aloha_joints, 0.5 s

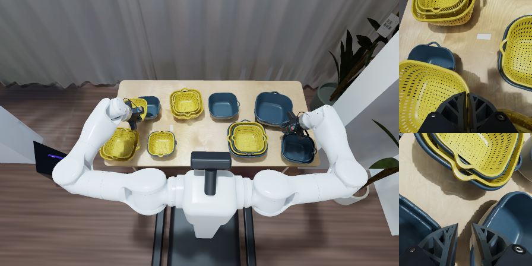R joints -24 -9 11 -81 5 -36 60, 418 -410 127, 21 38 -90, 83 42 37, 16. L joints 36 -10 -29 -97 -17 23 -57, 451 353 161, 36 -24 -90, -92 -28 -29, 2. Camera -193 31 1240, 46 0 -89, 1 -100 0
[0.629, -0.171, -0.505, -1.696, -0.293, 0.404, -0.995, 0.02, -0.421, -0.155, 0.195, -1.409, 0.086, -0.622, 1.052, 0.20]

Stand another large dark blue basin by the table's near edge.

[0.557, -0.380, -0.501, -1.545, -0.208, 0.480, -1.030, 0.00, -0.406, -0.230, 0.204, -1.233, 0.181, -0.560, 1.102, 0.22]
